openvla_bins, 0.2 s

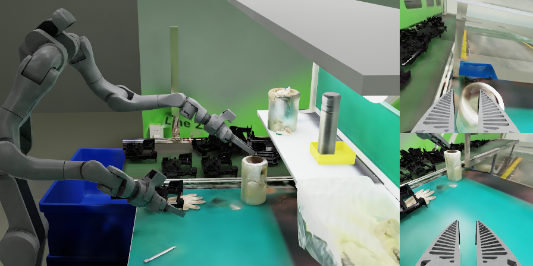R -80 289 1722, 59 42 69, 66 25 -71, 37. L 230 78 2141, 81 56 15, 4 20 -98, 55. Camera 1007, 0 -94 -34

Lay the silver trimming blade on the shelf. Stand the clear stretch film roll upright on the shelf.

115 146 128 125 125 131 80 128 128 128 128 128 128 119
